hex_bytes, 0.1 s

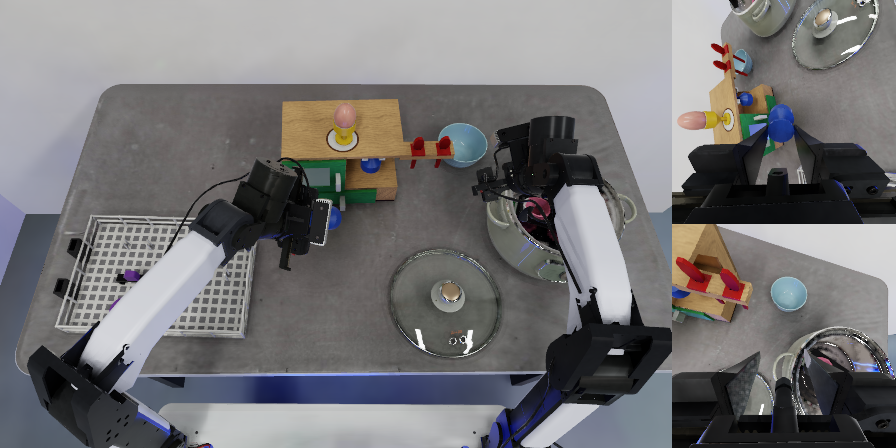R 322 715 465, -4 86 52, 97 -10 23, 61. L -32 695 370, 47 77 43, -16 56 -82, 37. Camera 915, 1 89 46, 100 -1 0

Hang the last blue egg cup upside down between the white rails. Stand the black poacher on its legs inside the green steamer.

8796A88088698986B94DF8028018057FB8067FEFFF
